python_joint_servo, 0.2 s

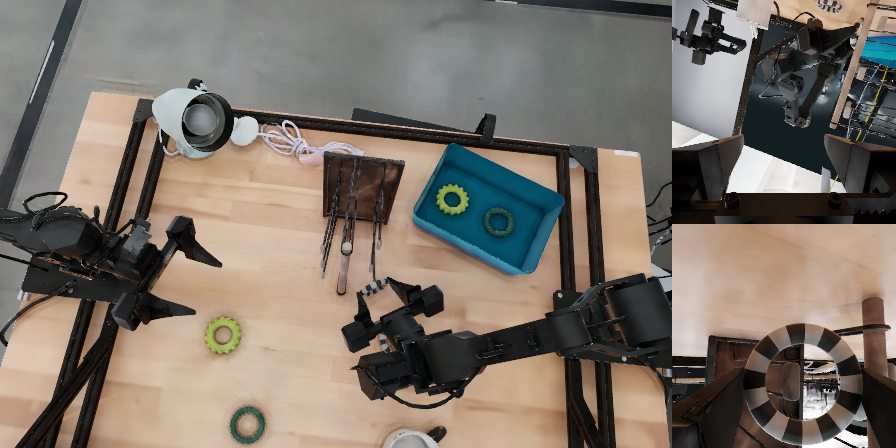R joints 21 117 62 -16 55 -110, 5 -50 59, 71 45 -54, -52 86 3, 60. L joints -7 0 0 0 5 -17, -50 222 212, -22 -97 0, 93 -22 -28, 80. Camera -168 18 910, 32 2 -95, 11 -99 2
right.servo_j([0.374, 2.048, 1.086, -0.285, 0.957, -1.921])
right.gripper.move(0.060)
left.servo_j([-0.126, 0.000, 0.008, 0.006, 0.083, -0.297])
left.gripper.move(0.080)

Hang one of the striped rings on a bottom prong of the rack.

right.servo_j([0.328, 2.035, 1.043, -0.195, 0.943, -1.997])
right.gripper.move(0.019)
